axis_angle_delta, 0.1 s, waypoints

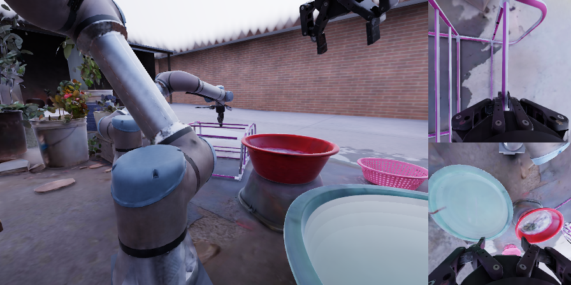R 374 -373 575, 47 0 -88, -1 100 0, 88. L 755 812 242, 17 18 -97, 67 70 25, 14. Camera -41 -625 487, 44 87 -24, 89 -45 0

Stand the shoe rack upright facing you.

left position: -0.5 -0.9 3.0; rotation: 0.49 0.87 -0.09 0.2; gripper: 0.0
